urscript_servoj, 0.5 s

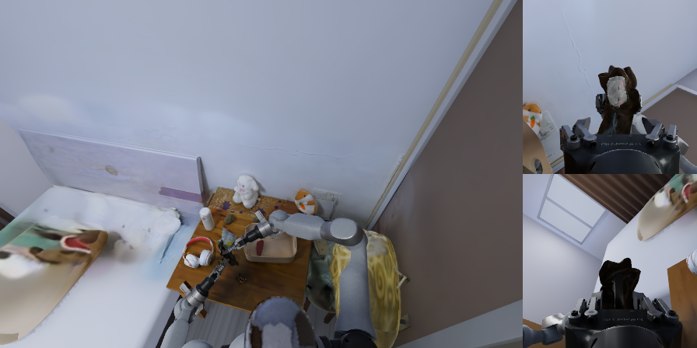R joints -151 -75 85 72 125 -26 -54, 437 181 316, -34 90 -26, 59 -1 -81, 44. L joints 89 -55 -29 -97 -89 21 57, 416 164 292, 58 -70 41, -58 1 82, 80. Camera -63 31 1343, 69 -4 -72, -8 -100 -2
servoj([-2.6351, -1.3158, 1.4766, 1.2543, 2.1751, -0.4507, -0.9479]) # right
rq_move(145) # right
servoj([1.5587, -0.9576, -0.5143, -1.6871, -1.5488, 0.3599, 0.9884]) # left
rq_move(54) # left

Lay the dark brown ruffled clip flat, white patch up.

servoj([-2.6202, -1.3259, 1.4491, 1.2544, 2.1950, -0.4370, -0.9578]) # right
rq_move(255) # right
servoj([1.5523, -0.9605, -0.5100, -1.6937, -1.5505, 0.3599, 0.9776]) # left
rq_move(64) # left
